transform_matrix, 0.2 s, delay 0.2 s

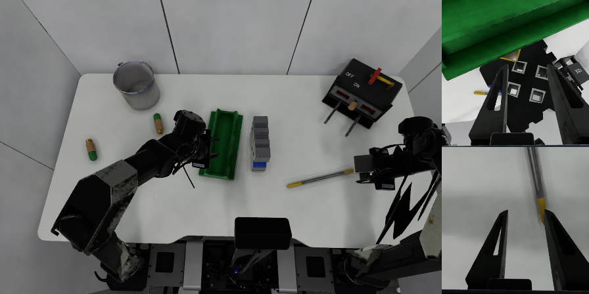R 241 -324 91, 8 35 -93, 100 1 9, 36. L 320 77 85, 39 -53 -75, 88 -3 48, 39. Camera 8 42 824, 39 3 -92, 3 -100 -2
right matrix: -0.043 0.996 0.076 0.241 0.938 0.014 0.347 -0.324 0.345 0.086 -0.935 0.091; gripper: 0.036
left matrix: 0.280 0.878 0.389 0.320 0.847 -0.035 -0.531 0.077 -0.452 0.478 -0.753 0.085; gripper: 0.039

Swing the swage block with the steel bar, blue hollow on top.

right matrix: -0.131 0.990 -0.051 0.262 0.884 0.140 0.446 -0.330 0.449 0.013 -0.894 0.074; gripper: 0.035
left matrix: 0.193 0.932 0.306 0.308 0.829 0.013 -0.560 0.043 -0.526 0.361 -0.770 0.068
